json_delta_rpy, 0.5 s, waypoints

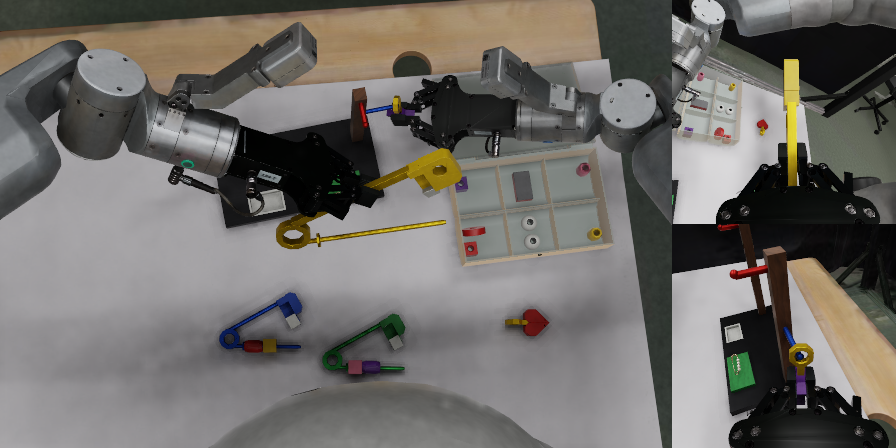R 464 -96 102, 18 95 -25, 98 -21 -7, 8. L 331 -33 303, -28 -89 -37, -83 3 55, 8. Camera 133 11 1190, 19 -2 -98, -8 -100 0

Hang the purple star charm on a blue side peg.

{"right": {"position": {"x": -1.9, "y": 11.3, "z": -3.6}, "rotation": {"roll": 0.0, "pitch": 0.1, "yaw": 0.1}, "grip": 0.00}, "left": {"position": {"x": -0.1, "y": 0.0, "z": 0.0}, "rotation": {"roll": 0.0, "pitch": -0.1, "yaw": 0.0}, "grip": 0.00}}
